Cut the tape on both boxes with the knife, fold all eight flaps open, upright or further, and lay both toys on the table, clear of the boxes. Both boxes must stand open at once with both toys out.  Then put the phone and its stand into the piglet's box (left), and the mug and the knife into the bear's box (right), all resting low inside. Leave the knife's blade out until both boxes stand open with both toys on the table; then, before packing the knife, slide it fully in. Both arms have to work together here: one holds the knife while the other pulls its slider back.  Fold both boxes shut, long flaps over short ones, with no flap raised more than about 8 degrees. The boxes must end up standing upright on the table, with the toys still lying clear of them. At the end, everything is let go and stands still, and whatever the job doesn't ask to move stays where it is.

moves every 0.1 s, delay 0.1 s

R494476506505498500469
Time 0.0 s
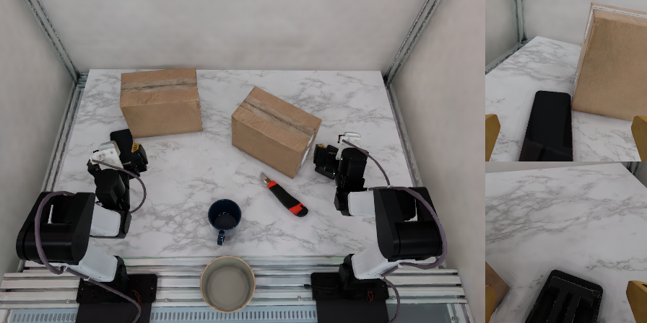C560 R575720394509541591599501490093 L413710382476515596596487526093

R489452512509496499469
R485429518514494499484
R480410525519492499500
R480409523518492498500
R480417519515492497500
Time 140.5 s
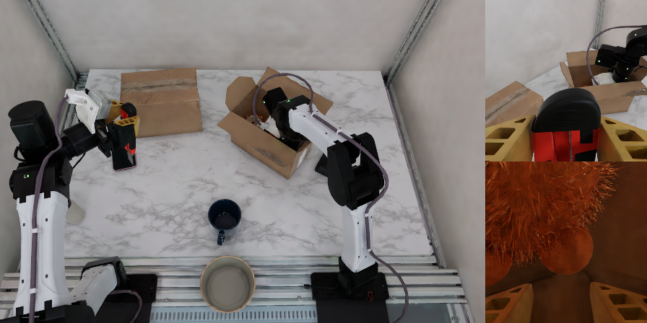C560 R544726396526594522554467577039 L444646367570517570571501429039

R501479500
R501479500
R500479500
R500479500
R500479500
R500479500
R500479500
R500479500503501501500
R500480501503501501500
R500480501503501501500
R500480501503501501500
R500480501503501501500
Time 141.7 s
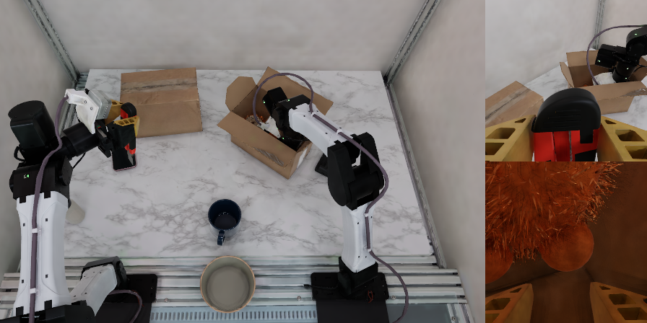C560 R544725396526594522554467578039 L444646367570517570571501429039

R500480501504501501500
R500480501504501501500
R500480501504501501500
R500481501503501501500
R501481501503501501500
R500483501503501501500
R500486501
R500487501
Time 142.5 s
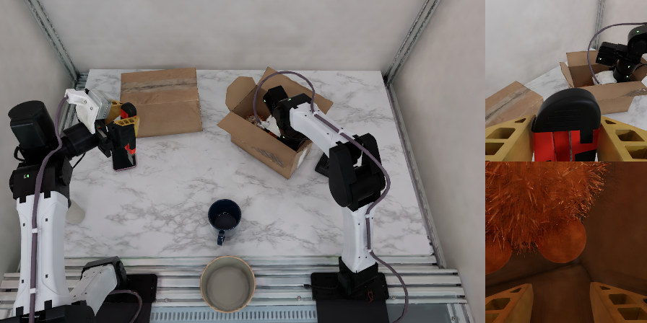C560 R544724396526594523554467577039 L444646367570517570571501429039

R500488501
R501488501
R500488501
R497487504500499504500
R494487506497497507500
R489487509497496510500
R487493509496495511500
R487502509496495511500
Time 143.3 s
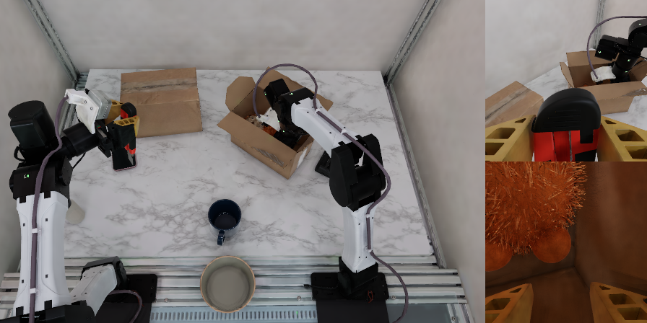C560 R541719399519595525555469578039 L444646367570517570571501429039

R485508512497494511500
R488517509496496508500
R493524506496497506500
R496526504496498504500
R497525506497498503500
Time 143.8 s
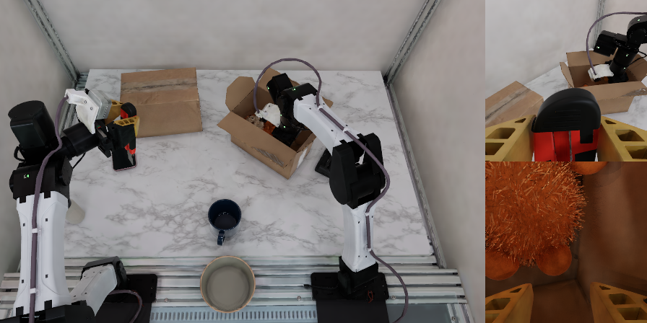C560 R539719400511597523554475580039 L444646367570517570571501429039

R499528505497498502500
R500531504497498501500
R500528503497499501500
R500526503497499502500
R500525504
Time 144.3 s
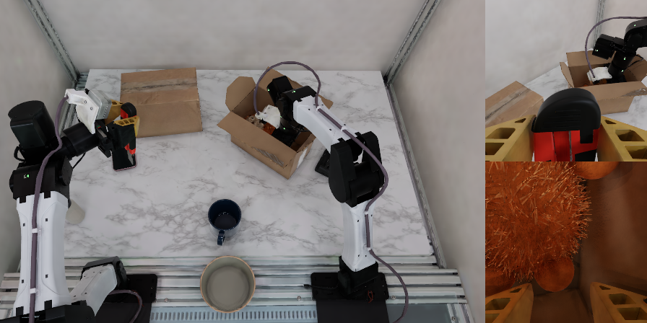C560 R538722401510597523554476581039 L444646367570517570571501429039

R500525504
R499521502498499500500
R499516501
R499515500
R499515500
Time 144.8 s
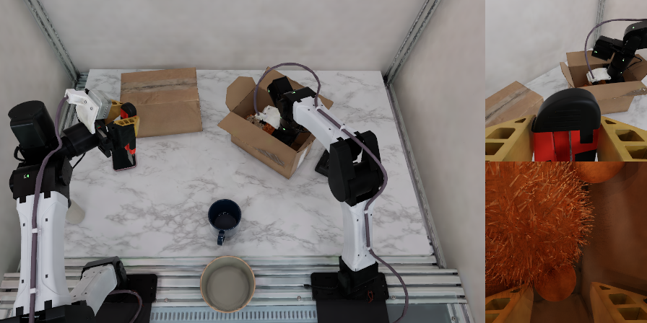C560 R538724402509597523554476581039 L444646367570517570571501429039

R499515500
R499515500
R499515500
R499514500
R499511500
R499508501
R499504501
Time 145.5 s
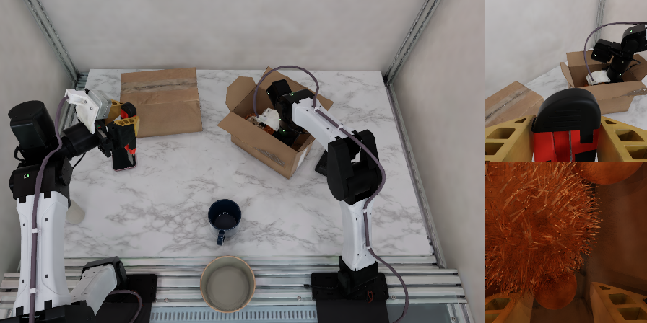C560 R539727401510597521553477581039 L444646367570517570571501429039

R499503501
R499503501
R499502501
R499502501
R499502501
R499502501
R499502501
R499502501
R499502501
R499502501
R499502501
R499502501
R499502501
R499502501
R499502501
hold
R498504503
R497505505501501501500
R497506505
R497507506
R497508507
R497508506
R497507506
R497507506501500501461
R497507506501500501461
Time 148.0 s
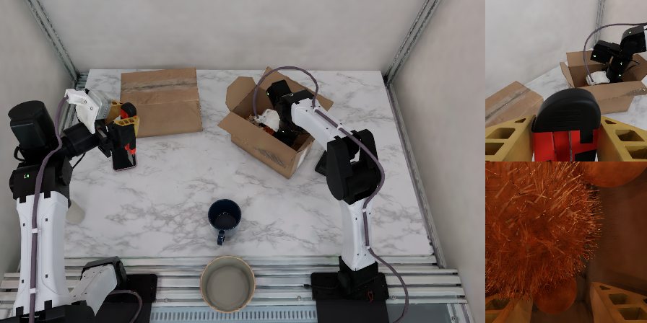C560 R538728402509597521553477582033 L444646367570517570571501429039

R498506507502501500475
R498505507502501500477
R499505507502501500478
R499505507502501500479
R499505507502501500479
R499505507
R499505507
R499505507
R499505507
R500504505
R500503503501501499490
R500503503
R500503503
R500503503
R500503503
R500503503
R500503503
R500503503
R500503503
R504498498500499498490
R507493492499498496490
R509488489499497496490
R510483486499497495490
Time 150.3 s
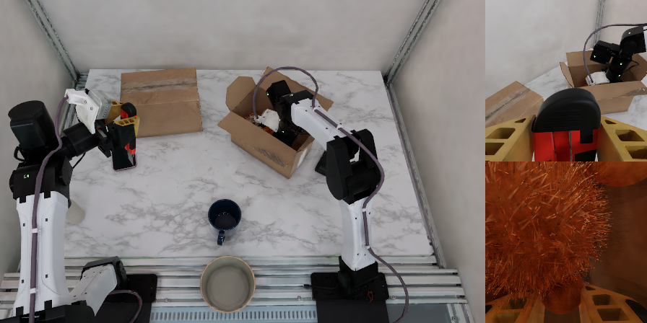C560 R538728402509597521553478582022 L444646367570517570571501429039

R510478483499497495490
R511473481500497495490
R512465480502497494490
R513458479503498493490
R513450483507500492490
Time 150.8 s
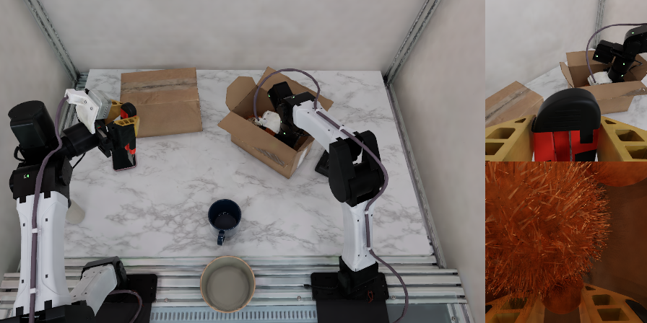C560 R539727400509597522551477583022 L444646367570517570571501429039

R512444486509501491490
R510438489512500491490
R509436491514500490490
R509447494512501493490
R509458496509501495490
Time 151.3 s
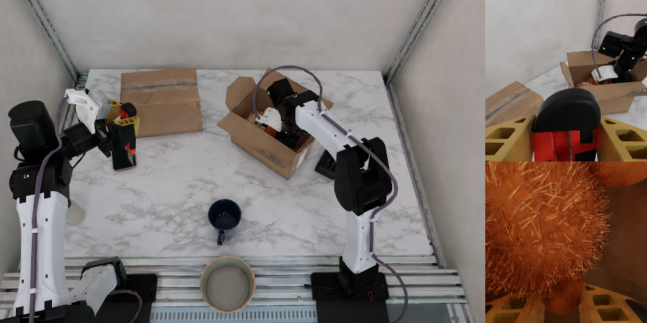C560 R540717398514594530548467581022 L444646367570517570571501429039

R509467496506502496490
R509470495505502497490
R509471495505501497490
R508471494505501497490
R508471494504501497490
R508471494504501497490
R509471494504501497490
R508471494504501497490
R508471494504501497490
R508471494504501497490
R508471494504501497490
R508471494504501497490
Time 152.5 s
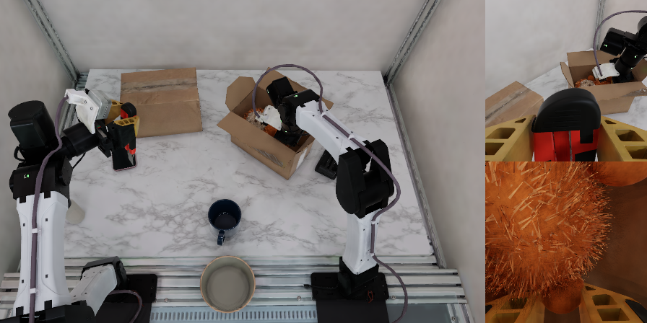C560 R541715399516593532547464581022 L444646367570517570571501429039

R507471495505501498490
R505474497505501499490
R502482500504501499490
R500492500
R499495501
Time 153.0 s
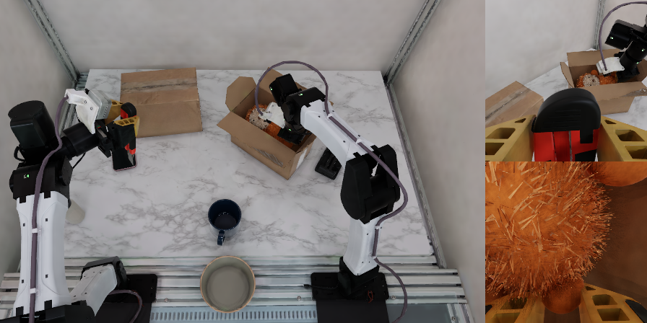C560 R543709397518592535547461579021 L444646367570517570571501429039

R498495501
R498495502
R497495502
R497495502
R497495502
R497495502
R497495502
R497495502
R497496502
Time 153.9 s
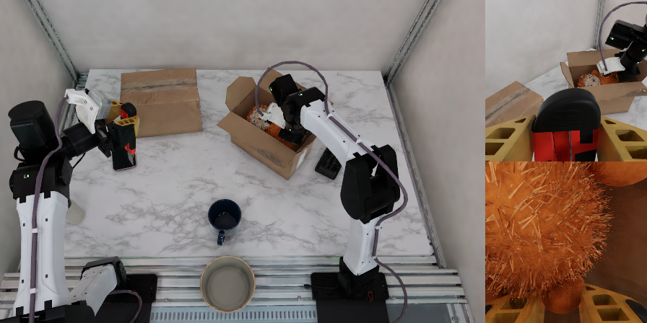C560 R543708397519592535546460579021 L444646367570517570571501429039

R498498501
hold
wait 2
R500493498499501499490
R500487496499501497490
R501477497502502498490
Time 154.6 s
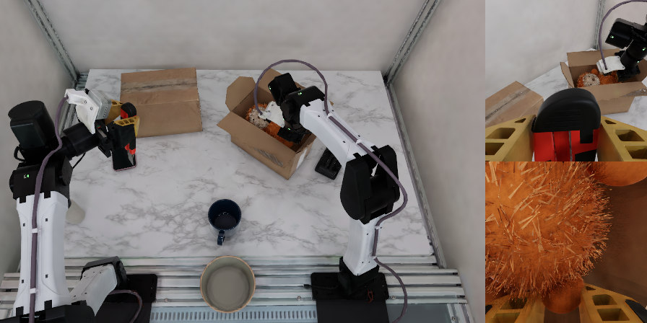C560 R543706397519591536547460579021 L444646367570517570571501429039

R503474496504503499490
R509472498509506503490
R514467503515508507490
R513461500513507509490
R510462497508505509490
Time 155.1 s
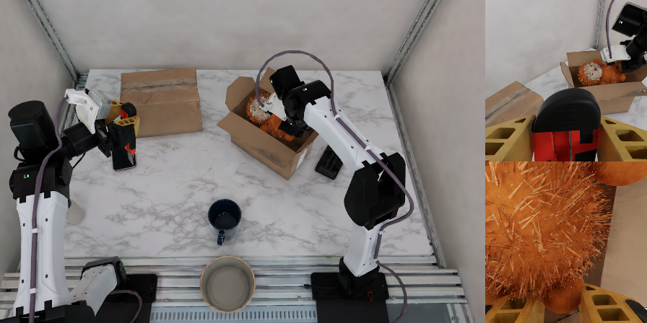C560 R543695396518588543550454573021 L444646367570517570571501429039

R507469500502503506490
R504473501499501504490
R503469500500498504490
R504470498501496504490
R517477497502501506490
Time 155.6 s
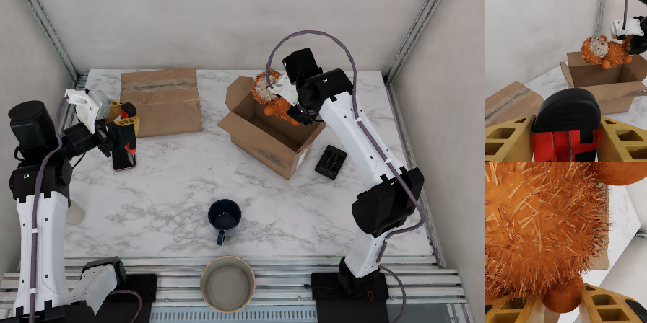C560 R545677396514585552556450567021 L444646367570517570571501429039

R529481498505506509490
R529485498505507509490
R532489494505509509490
R531495493504510509490
R535501493503512509490
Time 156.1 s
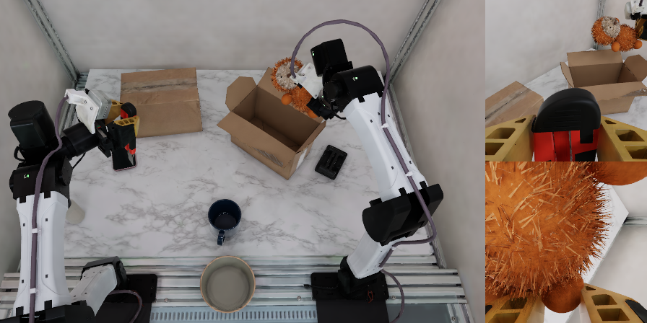C560 R556668394513582555564451558021 L444646367570517570571501429039

R527502498503510508490
R526504496503510508490
R527507493503511508490
R533509489503513509490
R525506495504511507490
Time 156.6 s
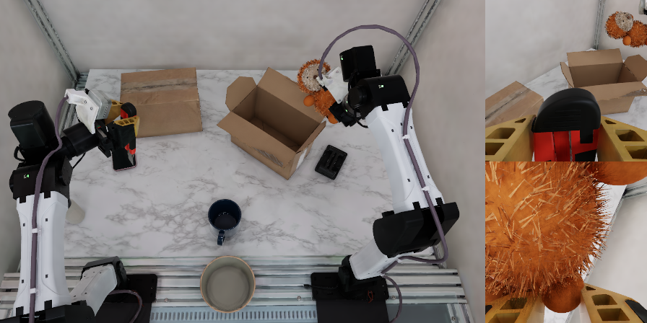C560 R570669388518583552575454547021 L444646367570517570571501429039

R523508494504510507490
R523514493503511507490
R530520488501513507490
R524515493502511506490
R520517493502510506490
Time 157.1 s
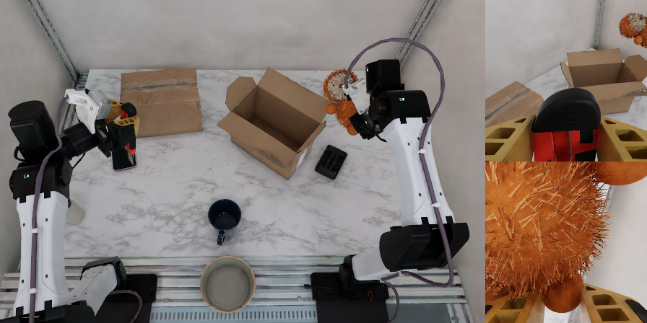C560 R583672380523585547584458534021 L444646367570517570571501429039

R519521491501511507490
R524528486500513507490
R519522491501511506490
R516523491500510506490
R516525490500511506490
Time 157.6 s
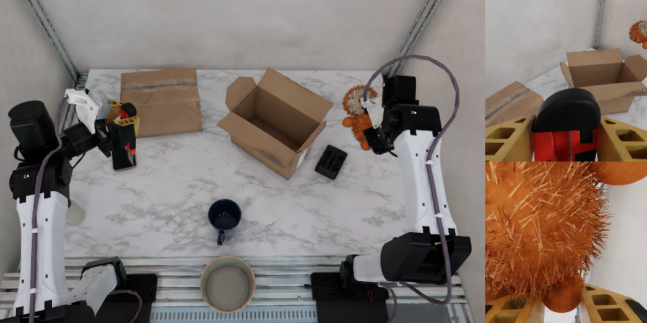C560 R592679372527588539590462522021 L444646367570517570571501429039

R520532485498513506490
R515527489499510505490
R513527489499510506490
R513529487499510506490
R516535481498513506490
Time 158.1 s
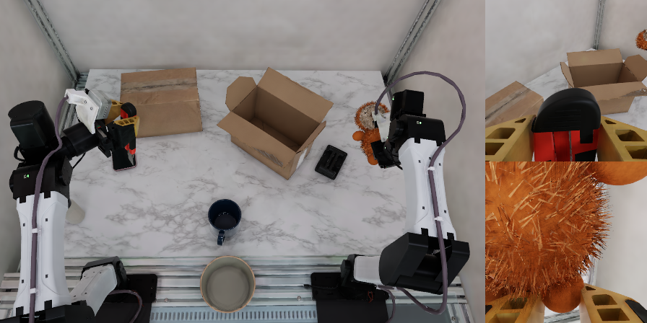C560 R599688364529591529593466511021 L444646367570517570571501429039

R511530487499510506490
R509530487499510506490
R509531486499511506490
R511537479497513507490
R508531484498510506490
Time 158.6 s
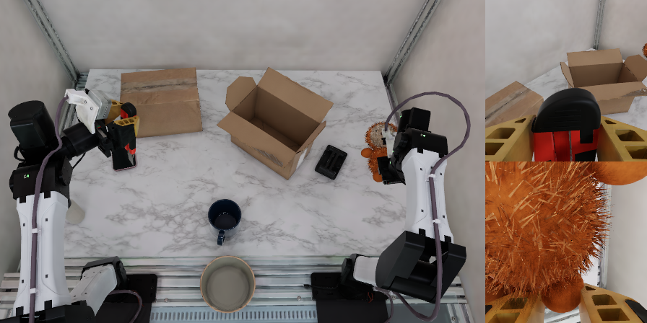C560 R604698355529594518596470499021 L444646367570517570571501429039

R506531484498510507490
R505533482498511507490
R506539476496513508490
R503531483498510507490
R501534489499507506490
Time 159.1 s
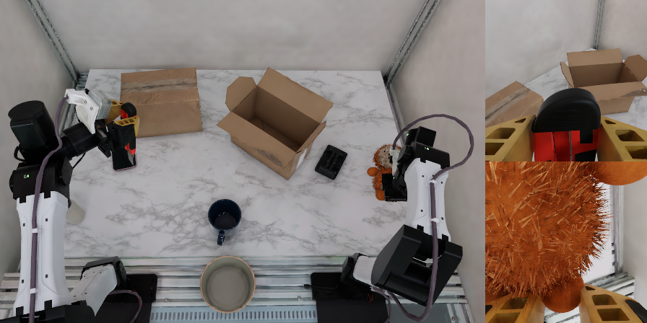C560 R608709345526596505596475487021 L444646367570517570571501429039

R500536494500505505490
R499538494499505505490
R499536497500504505490
R500533502501503504490
R499532503501502504490
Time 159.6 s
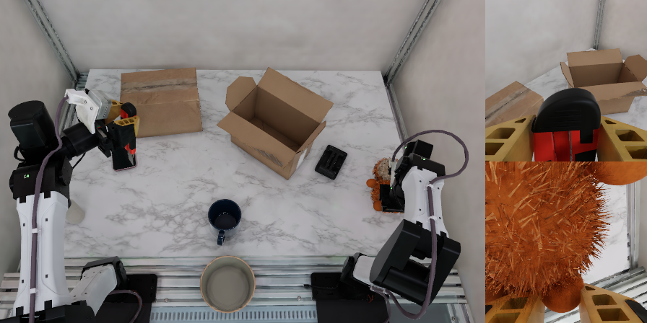C560 R608718342524597501596476482021 L444646367570517570571501429039

R498530502500501504490
R498524502501501504490
R498522501500501504490
R497522500500501504490
R497524498499501504490
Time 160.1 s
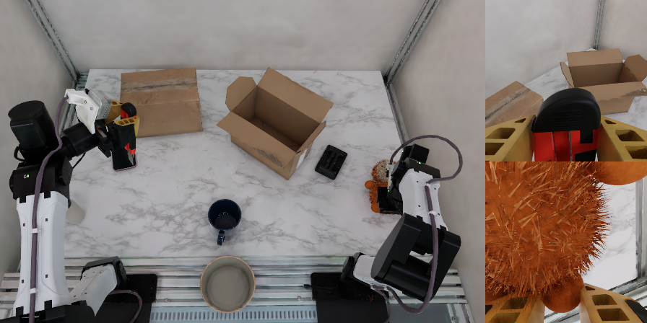C560 R609723343525597502595476482021 L444646367570517570571501429039

R496525497499501505490
R496520497499500504490
R496515497498499503490
R496513497498499503490
R496512497498499503490
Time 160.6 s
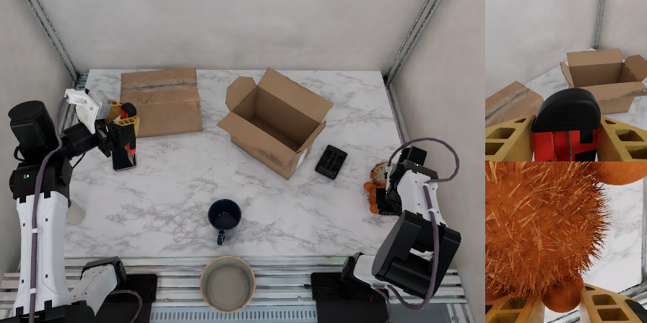C560 R609725343525597502595476482021 L444646367570517570571501429039

R497512496498499503490
R497513496498499503490
R497512496498499503490
R497512496498499503490
R497512496498499503490
R497512496498499503490
R497512497498499503490
R497512497498499503490
R496512497498499503490
R496512497498499503490
R496512497498499503490
R497511497498499503490
R497511497498499503490
R497509498499499503490
R497507499
R497506499
R497506498
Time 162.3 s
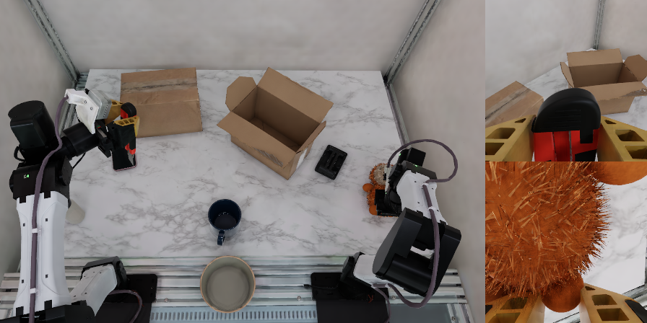C560 R609727342524597501596477482021 L444646367570517570571501429039

R497506498
R497506498
R497506498
R497506499
R497505499
R498504499
R499504499
R499504499
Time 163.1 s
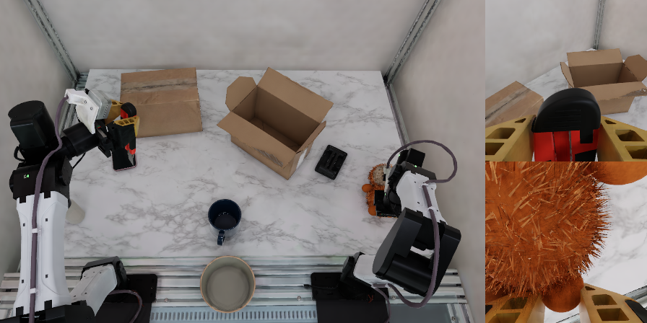C560 R608727342523597501596477482021 L444646367570517570571501429039

R499504499499499501532 L497496514498496500490
R499504499499500501532 L493492528496492500490
R499504499499500501525 L489488542494488501490
R498504498 L490489533495489500490
R498504498 L489492533495488501490
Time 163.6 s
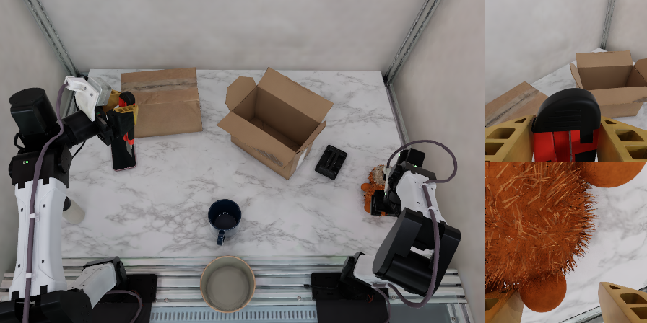C560 R608727342523597502596477482052 L442644374566519573574500433039

R498504497 L488492534495487501490
R498504497 L487490542495486501490
R498504497 L486494546494485500490
R498504497 L485497547493484500490
R498504497 L486496546494484500490
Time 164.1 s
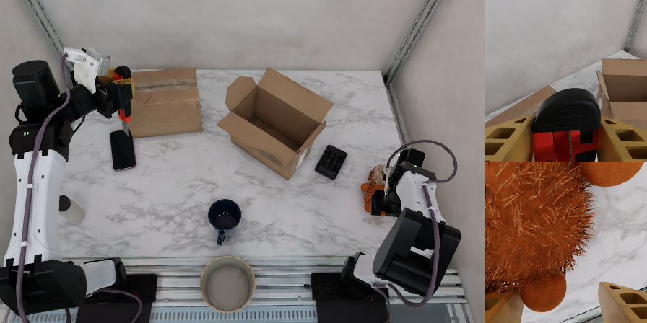C560 R608727342523597502596477482052 L438640388555523580582499443039

R497495497 L486496547495483501490
R495485497 L486497547495483500490
R494476498 L486499547495483500490
R495468499 L486501548495482500490
R495463500 L487503548495482500490
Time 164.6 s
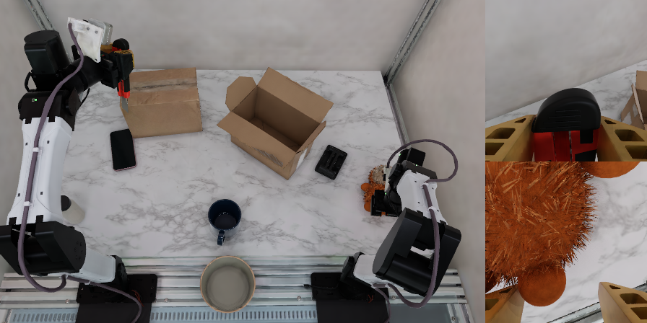C560 R608726342523597500596478483052 L433638406541527587590499457039

R494463498 L487504547496482500490
R493464496 L488506547497481500490
R493465494 L488507548497480500490
R493465494 L489507547497481500490
R487469503504499502514 L489509548498480500490
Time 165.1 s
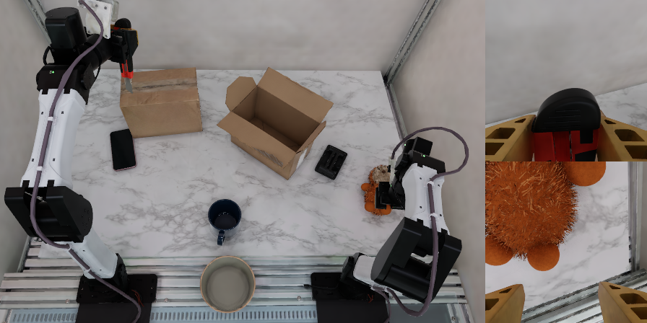C560 R608715343523597502596478483052 L430639424525530592596499474039

R481472513510496505514 L489512547498479500490
R478476519513495507508 L490514544498479500490
R476474524516494508500 L492518544499478499490
R475472528518493509500 L493521543500477499490
R477473528518493508500 L493520537500479499490
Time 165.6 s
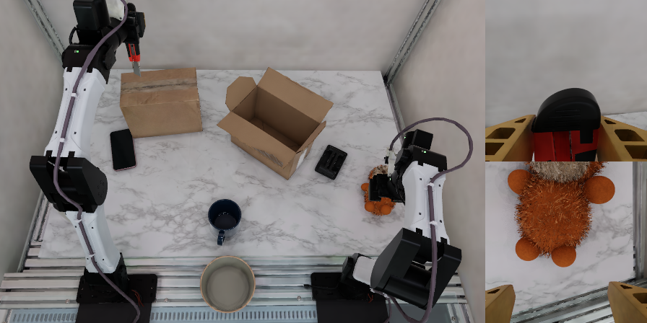C560 R602709348517598512598485487066 L429643442506531595600500493039

R474470531521492509500 L494518535503479499490
R472467535524490510500 L494515533505480499490
R477468532521492508500 L493508525506483499490
R476464535523490508500 L493507516506488499490
R473461537525489508500 L493507507506491498490
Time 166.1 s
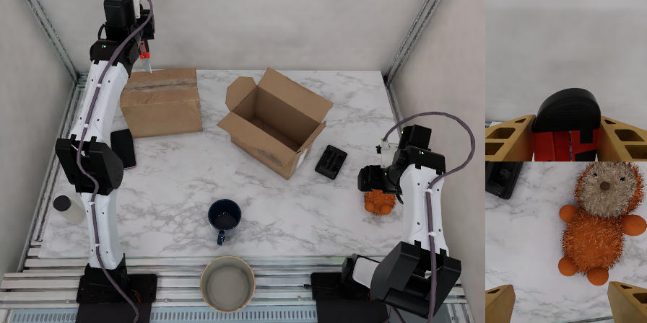C560 R593704355503596528600498494066 L429653453489532594599502511039

R477465532522490507500 L493503504507493498490
R474460532524489508500 L493500502505495499490
R472457533525487508500 L492485500506496499490
R476460529523489506500 L492474499508496499490
R473455529525487507500 L494475499508497499490
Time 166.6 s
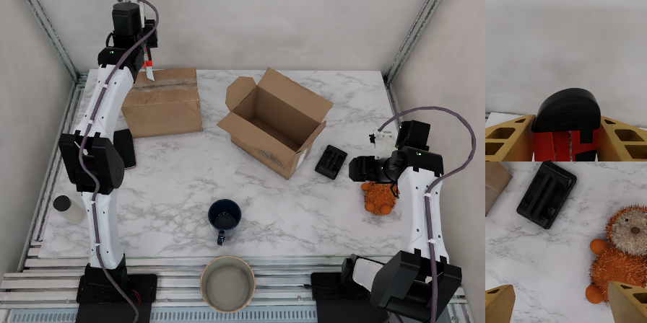C560 R584699362489589544599509505066 L428662454486535593599502514039

R470451529526485508500 L495475499508497499490
R475456525523487506500 L495475499508497499490
R471452524525485507500 L495475499508497499490
R469448523527484507500 L496475499508497499490
R463443522530480509500 L496475499508497499490
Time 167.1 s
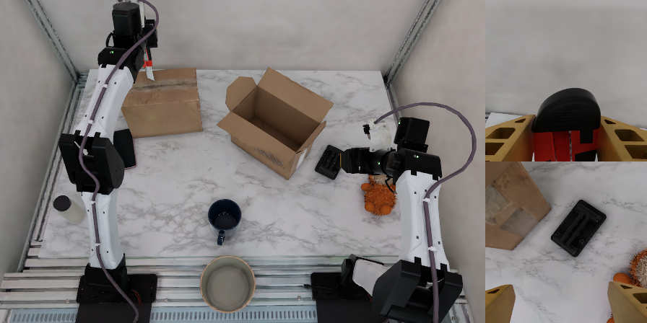C560 R576691368475579556597517519066 L428662455486535593599502514039

R460441520531479509500 L495477498507497499490
R459441516531478509500 L496478498506497500490
R459442512530477509500 L495479498506497500490
R459442506530476509500 L495479497506497500490
R460444501529475508500 L496479497506497499490
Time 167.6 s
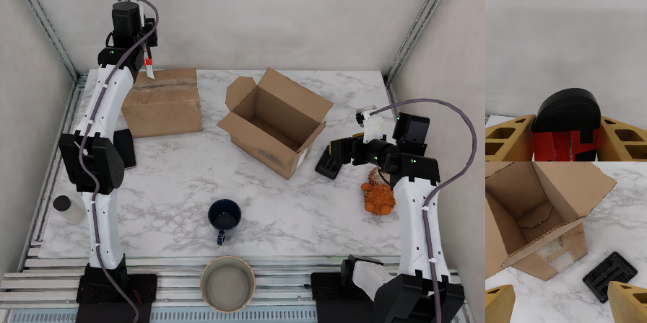C560 R564678373454558567588520543066 L428661455486534593599502514039

R460444495529475508500 L496479497506497500490
R460445490528474507500 L496480497506497500490
R462446485528475507500 L495480497506497500490
R465449483526476506500 L496480497505497500490
R472457484522480505500 L496481497505497500490
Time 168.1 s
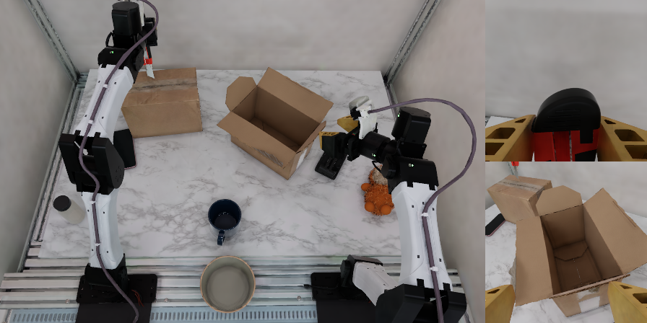C560 R552664372432536564572515568066 L428660455486533593599502514039

R476461484520483503500 L496481497505497500490
R480465484518485503500 L496481497505497500490
R482467484517486502500 L496481497505497499490
R484469484516488502500 L496481497505498499490
R486472485515489501500 L497482497505498499490
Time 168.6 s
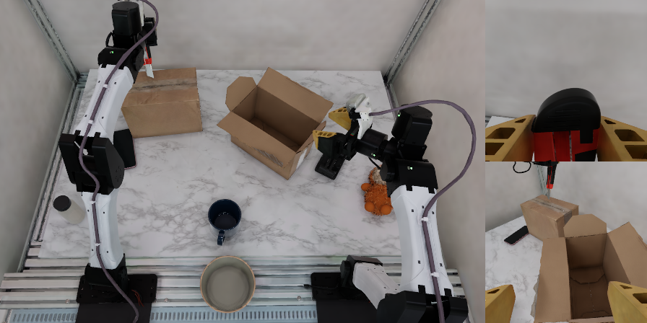C560 R546656369421523557560509580066 L427660455485533593599502515039

R487473486514490501500 L497482497505498499490
R489475487513491501500 L497482497505498499490
R492480491509494501500 L497482497504498499490
R496485494507496500500 L497482497504498499490
R498487495505498500500 L498483497504498499490
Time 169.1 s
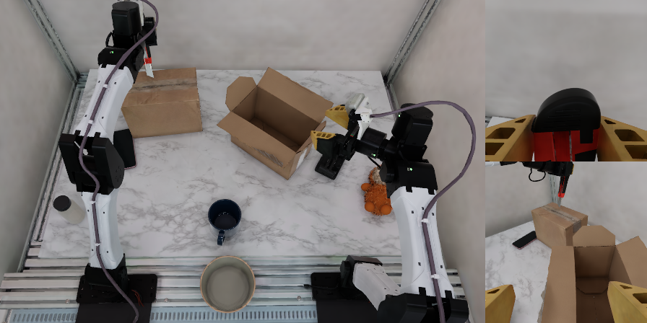C560 R543653367417519553555505583066 L427660455485532593599502515039

R497487495505498500500 L498483497504499499490
R497487495505498500500 L498483497504499499490
R497487495505498500500 L498483497504499499490
R497487495505498500500 L499483497504499499490
R497487495505498500500 L498483497504499499490
R497487495505498500500 L498483497504499499490
R498487495505498500500 L498483497504499499490
R498488496505498500500 L498483497504499499490
R498491497504498500500 L499483497504499499490
R499494499503499500500 L499484497504499499490
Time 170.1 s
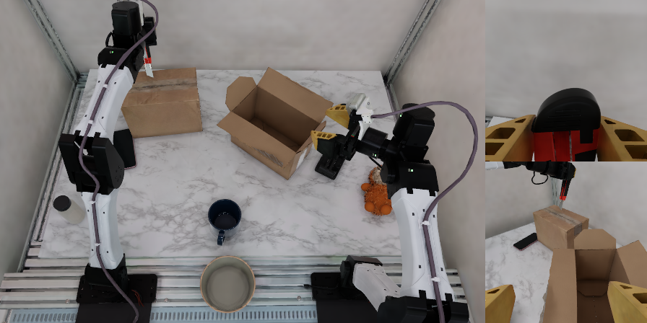C560 R543651366417518553554504584066 L427660455485532593599502516039

R499495500 L499486498504499499490
R499495500 L499489499503499500490
R499495500 L500493499
R499495500 L500495499
R499495500 L500495499
